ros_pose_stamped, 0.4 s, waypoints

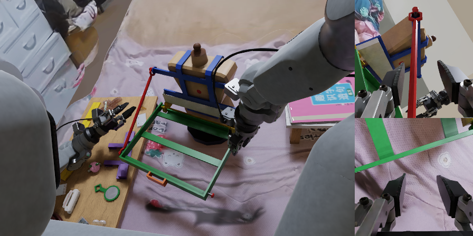R 460 -138 164, 10 18 -98, 79 -62 -3, 41. L 589 241 215, 46 -82 33, -40 14 91, 40. Camera 1 -193 860, 61 29 -74, 19 -96 -22
right_pose: {position: {x: 0.4603, y: -0.1379, z: 0.1636}, orientation: {x: -0.895, y: -0.434, z: -0.083, w: 0.059}}
right_gripper: {position: 0.0409}
left_pose: {position: {x: 0.5887, y: 0.2405, z: 0.2154}, orientation: {x: 0.573, y: 0.067, z: 0.315, w: 0.753}}
left_gripper: {position: 0.0402}

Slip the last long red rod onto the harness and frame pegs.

right_pose: {position: {x: 0.4516, y: -0.1933, z: 0.1594}, orientation: {x: -0.916, y: -0.391, z: -0.077, w: 0.054}}
right_gripper: {position: 0.0415}
left_pose: {position: {x: 0.5889, y: 0.2400, z: 0.2159}, orientation: {x: 0.572, y: 0.068, z: 0.316, w: 0.754}}
left_gripper: {position: 0.0409}
